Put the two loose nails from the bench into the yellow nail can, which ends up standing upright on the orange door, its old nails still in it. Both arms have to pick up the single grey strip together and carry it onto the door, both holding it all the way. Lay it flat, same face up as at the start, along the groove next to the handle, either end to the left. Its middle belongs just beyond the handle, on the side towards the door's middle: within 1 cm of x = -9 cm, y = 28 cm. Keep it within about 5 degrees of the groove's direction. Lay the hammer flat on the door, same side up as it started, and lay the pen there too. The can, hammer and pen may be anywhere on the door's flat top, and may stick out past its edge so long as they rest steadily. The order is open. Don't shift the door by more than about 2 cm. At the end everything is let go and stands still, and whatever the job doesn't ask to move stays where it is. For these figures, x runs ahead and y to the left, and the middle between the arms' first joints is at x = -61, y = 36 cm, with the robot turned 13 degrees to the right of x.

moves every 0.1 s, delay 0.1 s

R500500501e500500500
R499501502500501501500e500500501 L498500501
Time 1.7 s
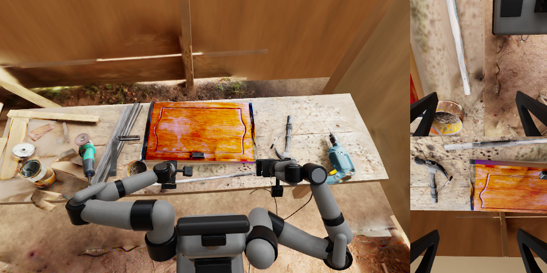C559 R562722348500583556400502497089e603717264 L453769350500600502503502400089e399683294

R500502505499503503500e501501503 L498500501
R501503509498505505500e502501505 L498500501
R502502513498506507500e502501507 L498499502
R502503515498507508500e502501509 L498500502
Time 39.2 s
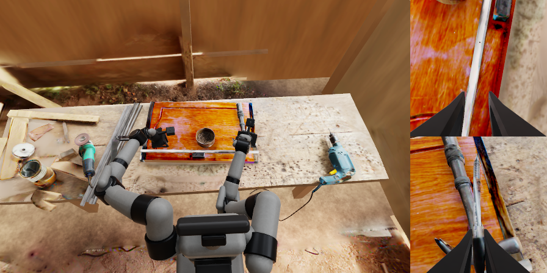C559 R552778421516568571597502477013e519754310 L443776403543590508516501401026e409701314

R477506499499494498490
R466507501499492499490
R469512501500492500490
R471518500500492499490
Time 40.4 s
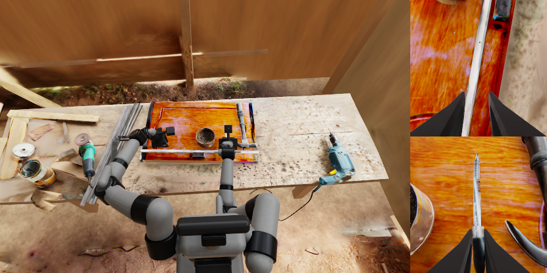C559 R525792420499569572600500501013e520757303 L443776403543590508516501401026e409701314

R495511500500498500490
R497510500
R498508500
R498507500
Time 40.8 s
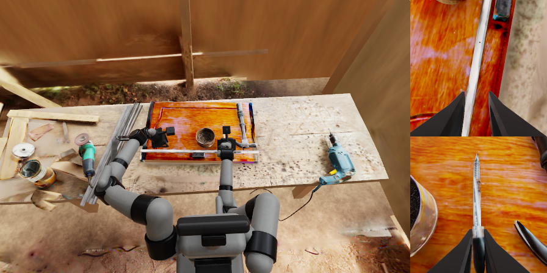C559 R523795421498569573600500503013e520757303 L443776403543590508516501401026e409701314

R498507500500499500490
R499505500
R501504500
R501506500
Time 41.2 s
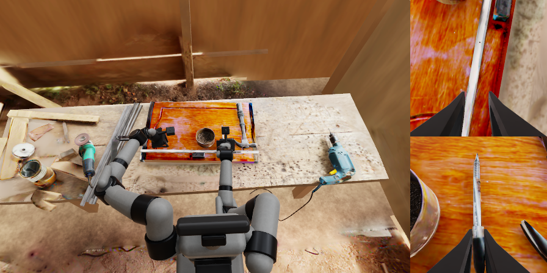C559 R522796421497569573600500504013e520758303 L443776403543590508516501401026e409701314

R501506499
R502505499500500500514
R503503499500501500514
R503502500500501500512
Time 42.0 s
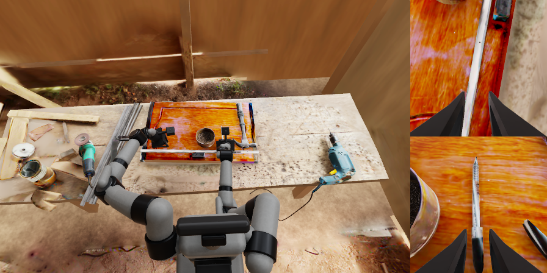C559 R522798421496568573600501505025e520758303 L443776403543590508516501401026e409701314

hold
hold
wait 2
R501493500500499499500
R502487499
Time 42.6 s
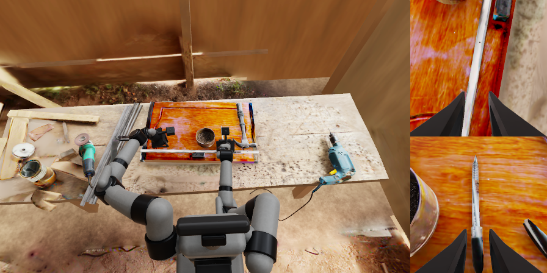C559 R522798421496569573600501504025e520758303 L443776403543590508516501401026e409701314

R504481496498494497500
R503476494498489497500
R511479491497486493500
R514483489496483491500
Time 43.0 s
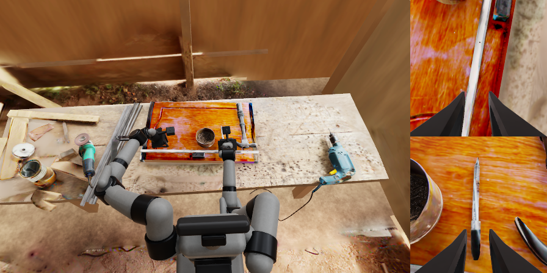C559 R524792418492571570599498514025e527759302 L443776403543590508516501401026e409701314

R513487487495482491500
R516486488496482491500
R514485488496482491500
R515486487495482491500
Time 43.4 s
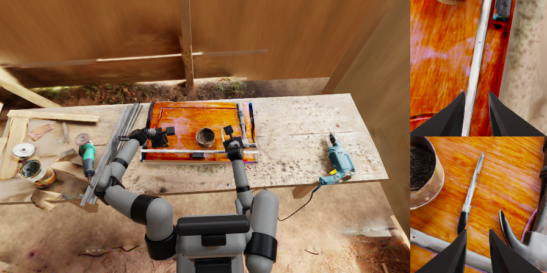C559 R529787413484576562592489538025e546759303 L443776403543590508516501401026e409701314

R513488487495482491500
R515490487496482491500
R515495485495482492500
R516498484495482492500
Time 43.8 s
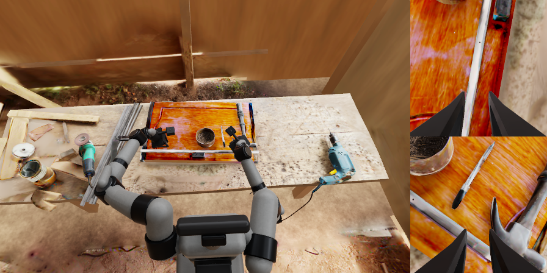C559 R535783408478582553578482560025e566753304 L443776403543590508516501401026e409701314

R516498483495482491500
R515499483495482491500
R515499483495481492500
R516500483494482492500
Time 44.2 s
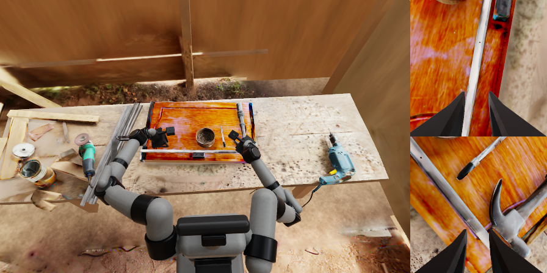C559 R542783402476588542558479578025e581743302 L443776403543590508516501401026e409701314

R517500482494482491500
R517498484495482491500
R516499483495482492500
R516501483495483492500
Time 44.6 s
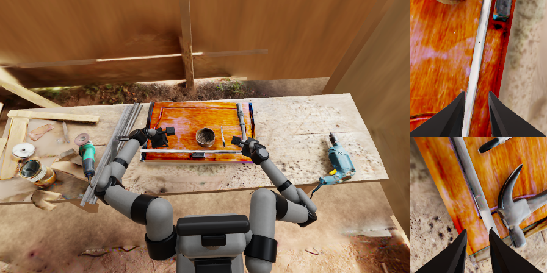C559 R548783395477593529534479592025e592734300 L443776403543590508516501401026e409701314

R516503484495483492500
R515507484494482492500
R515511485494483492500
R516513486494483491500
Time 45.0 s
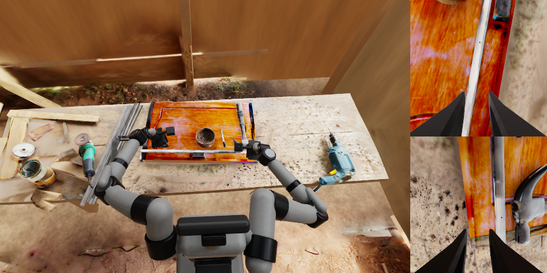C559 R553784390480596519507482598025e597726298 L443776403543590508516501401026e409701314

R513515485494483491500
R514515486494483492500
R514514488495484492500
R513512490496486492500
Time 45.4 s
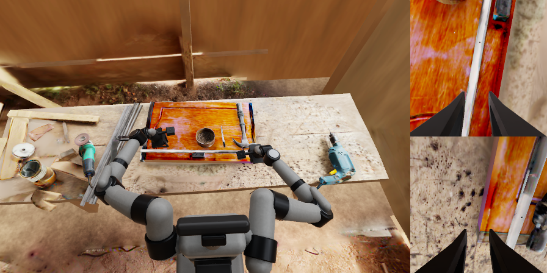C559 R559790385487599508481489598025e600722298 L443776403543590508516501401026e409701314

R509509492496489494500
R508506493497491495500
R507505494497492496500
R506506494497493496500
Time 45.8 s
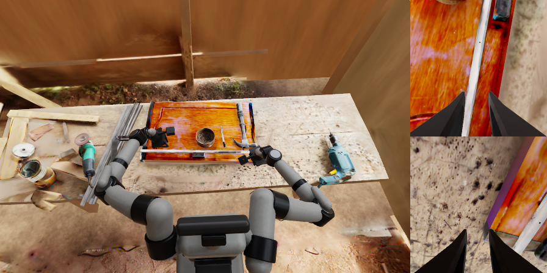C559 R562794382494600503466495594025e600720298 L443776403543590508516501401026e409701314

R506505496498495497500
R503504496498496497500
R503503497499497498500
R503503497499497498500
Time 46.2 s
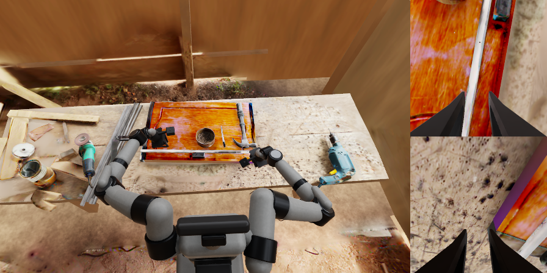C559 R564795381497600501460498591025e600720299 L443776403543590508516501401026e409701314

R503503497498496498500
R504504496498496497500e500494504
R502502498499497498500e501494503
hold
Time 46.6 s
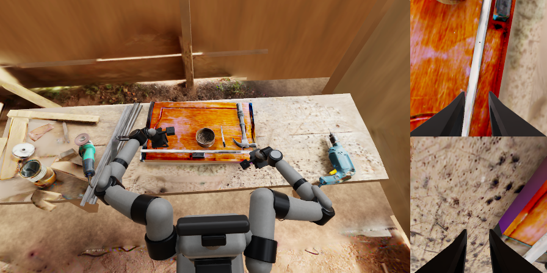C559 R564797379499600498455501589025e600719299 L443776403543590508516501401026e409701314

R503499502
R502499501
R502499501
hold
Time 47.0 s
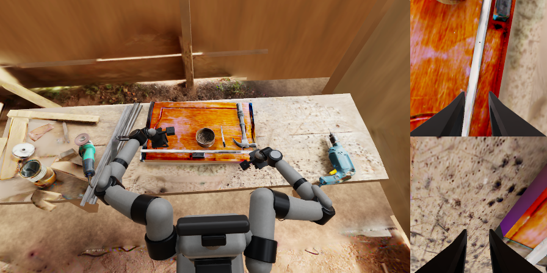C559 R565797379499600498454501589025e600718299 L443776403543590508516501401026e409701314

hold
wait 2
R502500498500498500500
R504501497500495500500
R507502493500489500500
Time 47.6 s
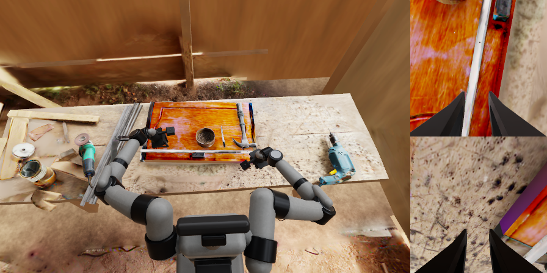C559 R565797379500600499452501588025e600718299 L443776403543590508516501401026e409701314

R511503490499486500500
R515502488499484499500
R516503488500483499500
R515503488500482500500
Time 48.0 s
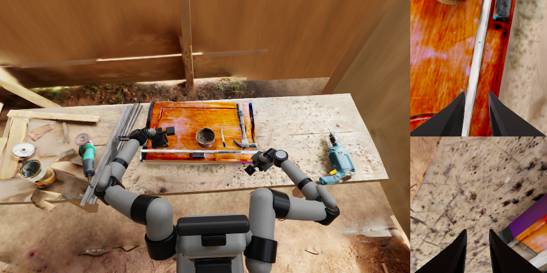C559 R569797375500600499435501576025e602714298 L443776403543590508516501401026e409701314

R516503488500482500500
R515504488500482500500
R514504489500483499500
R510510490499488499500
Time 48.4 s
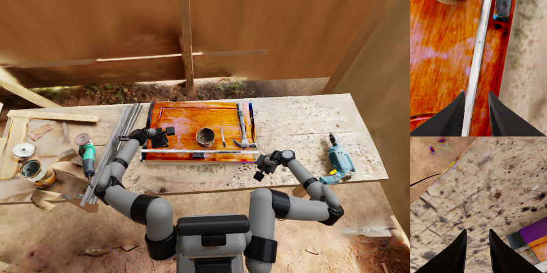C559 R575798372500600500417500556025e603711297 L443776403543590508516501401026e409701314

R506515493499492500500
R502519496499496501500
R497520498
R495516499
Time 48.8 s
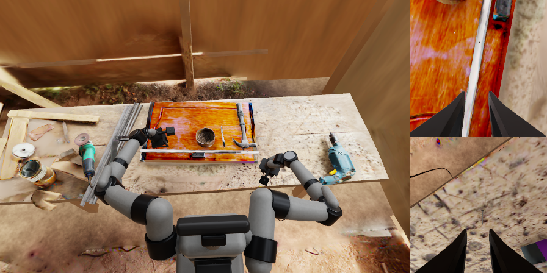C559 R579803369502600499412502547025e603713297 L443776403543590508516501401026e409701314

R496512499
R497507500
R498506499
R498505499
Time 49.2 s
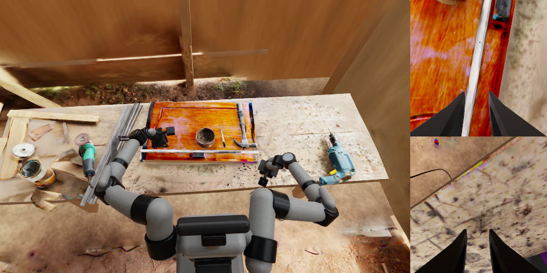C559 R578807369501600499412501547025e602716298 L443776403543590508516501401026e409701314

R498505499
R497503499500500501495
R497502499500500501495
R498502499500500500495
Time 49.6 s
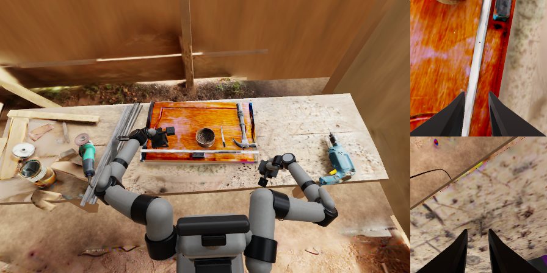C559 R578808369501600499412501547022e601717298 L443776403543590508516501401026e409701314

R499502499500500500495
R499501499500500500495
R499501500500500500495
R500501500500500500495
